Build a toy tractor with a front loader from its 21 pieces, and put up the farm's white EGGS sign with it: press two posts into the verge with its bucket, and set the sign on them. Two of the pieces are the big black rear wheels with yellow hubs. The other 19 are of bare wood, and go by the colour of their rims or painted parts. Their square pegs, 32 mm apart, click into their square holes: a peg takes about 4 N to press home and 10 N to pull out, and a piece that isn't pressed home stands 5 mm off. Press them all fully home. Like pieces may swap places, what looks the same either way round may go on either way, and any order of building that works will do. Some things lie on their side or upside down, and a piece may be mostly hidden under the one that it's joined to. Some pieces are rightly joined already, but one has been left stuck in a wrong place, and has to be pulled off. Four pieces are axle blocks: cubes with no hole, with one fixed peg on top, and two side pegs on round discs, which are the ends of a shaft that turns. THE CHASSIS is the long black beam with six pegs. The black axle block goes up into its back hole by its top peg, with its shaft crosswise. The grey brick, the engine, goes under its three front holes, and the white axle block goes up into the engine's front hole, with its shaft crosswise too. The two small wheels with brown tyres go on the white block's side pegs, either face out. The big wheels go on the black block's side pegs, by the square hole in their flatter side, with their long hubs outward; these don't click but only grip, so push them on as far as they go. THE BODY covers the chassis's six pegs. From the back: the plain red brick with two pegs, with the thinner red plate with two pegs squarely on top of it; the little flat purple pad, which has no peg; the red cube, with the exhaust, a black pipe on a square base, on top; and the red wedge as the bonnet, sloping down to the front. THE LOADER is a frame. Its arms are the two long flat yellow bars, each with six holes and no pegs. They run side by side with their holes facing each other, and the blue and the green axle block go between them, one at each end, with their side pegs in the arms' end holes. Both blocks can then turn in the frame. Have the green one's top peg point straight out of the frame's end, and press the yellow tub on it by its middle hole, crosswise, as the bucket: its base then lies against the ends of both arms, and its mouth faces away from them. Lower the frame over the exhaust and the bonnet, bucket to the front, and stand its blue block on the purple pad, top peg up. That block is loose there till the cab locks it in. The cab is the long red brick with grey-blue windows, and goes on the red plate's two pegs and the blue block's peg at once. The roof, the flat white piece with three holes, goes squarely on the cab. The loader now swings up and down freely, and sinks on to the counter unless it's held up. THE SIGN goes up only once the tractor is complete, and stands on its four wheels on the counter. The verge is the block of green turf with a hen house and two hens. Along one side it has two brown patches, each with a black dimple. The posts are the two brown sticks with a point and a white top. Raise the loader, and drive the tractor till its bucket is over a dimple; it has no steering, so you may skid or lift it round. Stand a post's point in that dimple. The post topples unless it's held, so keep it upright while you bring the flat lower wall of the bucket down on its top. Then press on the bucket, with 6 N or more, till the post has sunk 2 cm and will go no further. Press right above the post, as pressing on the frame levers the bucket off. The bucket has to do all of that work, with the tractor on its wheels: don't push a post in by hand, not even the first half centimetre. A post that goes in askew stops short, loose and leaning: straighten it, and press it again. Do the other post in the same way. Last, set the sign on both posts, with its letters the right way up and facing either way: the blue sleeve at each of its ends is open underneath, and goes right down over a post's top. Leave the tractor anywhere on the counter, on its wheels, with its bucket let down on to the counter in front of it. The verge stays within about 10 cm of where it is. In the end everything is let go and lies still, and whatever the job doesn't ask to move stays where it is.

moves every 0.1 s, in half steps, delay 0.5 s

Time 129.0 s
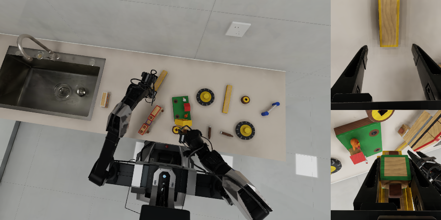C580 R524701260462577552408461491031 L479724322517594531587501450055

L501518503
L499506502
hold
hold
hold
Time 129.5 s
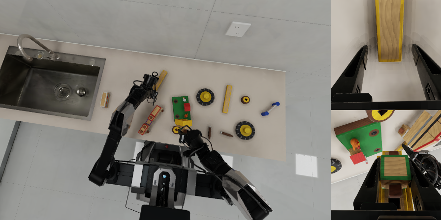C580 R524701260462577552408461491031 L480735324516594531587501450055

L500502500500500500460
L500502500500500500460
L500500500499500502460
L500500500499500502470
L500504500500500500470
L499504497500500500470
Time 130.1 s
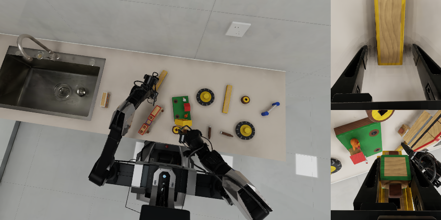C580 R524701260462577552408461491031 L480736324516594531587501450042

hold
hold
hold
hold
R495498502498504505490 L500488500
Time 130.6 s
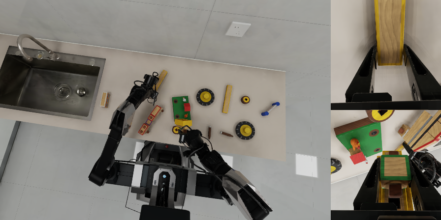C580 R524701260462577552408461491031 L480736324516594531587501450031

R489496504494506513490 L500476500
R480494511485514529490 L501450498498492495490
R474494515478520541490 L502426501497484486490
R468490523471526551490 L502408490492468473490
R466492522464528558490 L498394484488452462490
R465490524459526559490 L495388472484450461490
R467492525457524558490 L492394464482452462490
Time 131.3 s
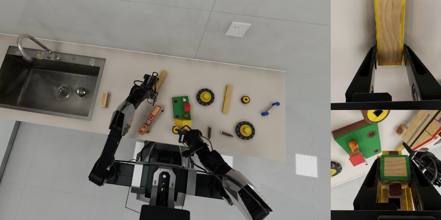C580 R522700260457575550413451499031 L480733322515595528587501451031

R466492527452522555490 L491398457477452462490
R467496525448520554490 L491398455477452464490
R466494527445516552490 L492398453474454465490
R465496524443512550490 L495400452471456466490
R464496528439508545490 L495402452469456467490
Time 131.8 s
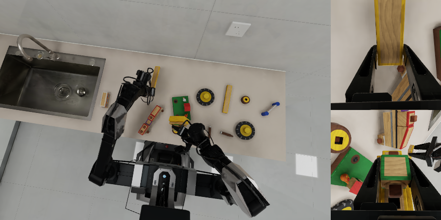C580 R513696264432561539452421538031 L480712316533591524594469489031

R463496525438502543490 L496402450469458467490
R463496530437498540490 L496402450466460468490
R462496527435496535490 L496402448464460467490
R465500526443494525490 L498404449462460468490
R468500523452492520490 L501402448461462470490
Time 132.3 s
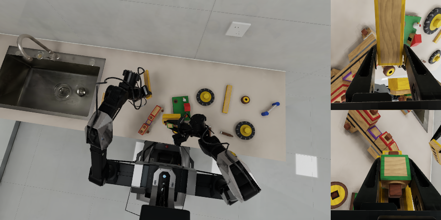C580 R503692269411541522493442581031 L480690304552584517575446538031

R477500518468494512490 L503408447456464472490
R483504514482494507490 L506408450455466469490
R492504508492496503490 L511412450450468469490
R496504505 L514416452448468473490
L521436461453474477490
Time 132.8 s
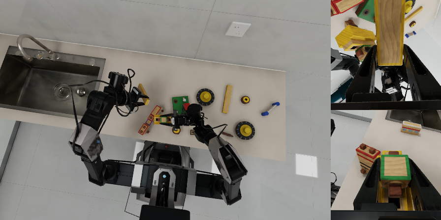C580 R494689273402520502500492600031 L480669291568573509539454580031

R500504500 L526452470460480481490
R500504500 L528472482473488486490
R500504500 L523486488484494491490
L511492494493498495490
L504494495
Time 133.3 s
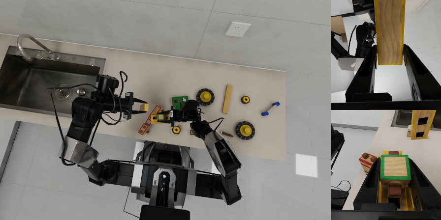C580 R492689275402517498498500600031 L483651280582557502503492600031

L502494496
L502492496
L500492496
L500492496
L502494496
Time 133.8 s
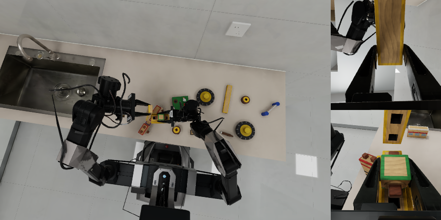C580 R492689275402517498498500600031 L487648278585552499497507600031

L501496498
hold
hold
hold
L499496493506502496490
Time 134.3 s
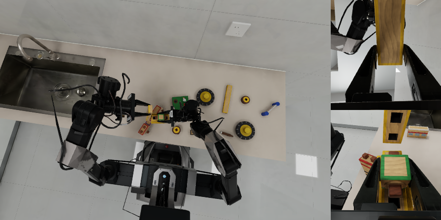C580 R492689275402517498498500600031 L487647278586552499497506600031

L498492484512506492490
L509496484509504495490
L523502493
L528510497
L522512499
L515512500
L511508500
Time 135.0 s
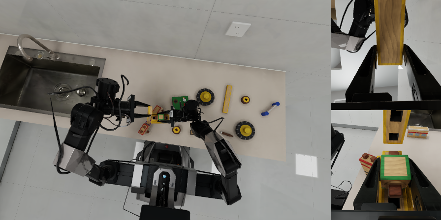C580 R492689275402517498498500600031 L487646276588548500499501600031

L506506501
L502504501
L501504503
hold
hold
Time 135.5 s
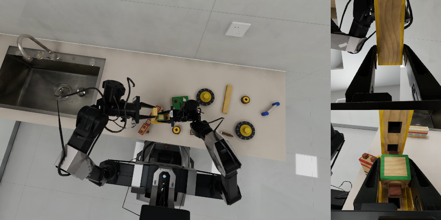C580 R492689275402517498498500600031 L492647275588548499500501600031

hold
L499506502
L499508502
L499506502
hold
hold
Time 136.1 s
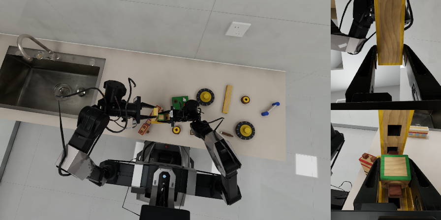C580 R492689275402517498498500600031 L492648275588548500500501600031

hold
hold
L499500502
L504502502
L508502501
